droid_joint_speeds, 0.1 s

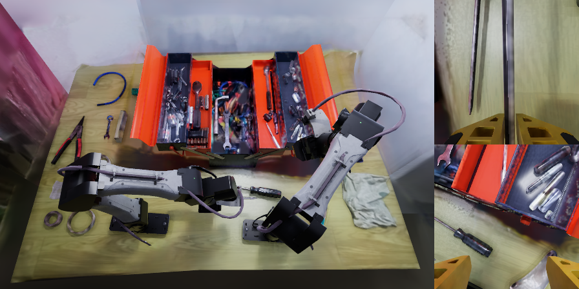R joints -36 69 82 -89 -24 -58, 205 -296 267, 42 21 -88, 43 -90 -1, 57. L joints -79 76 48 -44 -11 12, 84 -31 93, 26 -26 -93, -97 -5 -26, 7. Camera -182 -37 913, 50 2 -87, 6 -100 2

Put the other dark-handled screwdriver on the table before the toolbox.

[0.00, 0.00, 0.00, 0.00, 0.00, 0.00, 0.39, 0.00, 0.10, -0.62, 0.67, 0.01, 0.09, 1.00]
